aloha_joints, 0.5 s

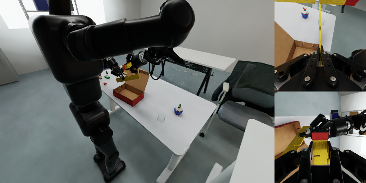R joints 92 -47 -21 101 -12 37 3, 288 -34 315, -6 83 -55, 5 55 83, 33. L joints -70 40 16 -102 -78 0 13, 285 17 208, 10 -82 -56, -95 -24 18, 4. Camera -128 -590 602, 55 60 -58, 74 -67 1
[-1.218, 0.694, 0.274, -1.780, -1.355, 0.007, 0.227, 0.05, 1.607, -0.824, -0.371, 1.762, -0.211, 0.641, 0.049, 0.37]

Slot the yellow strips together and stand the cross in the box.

[-1.218, 0.694, 0.274, -1.780, -1.355, 0.007, 0.227, 0.00, 1.413, -0.743, -0.335, 1.633, -0.419, 0.702, 0.302, 0.00]
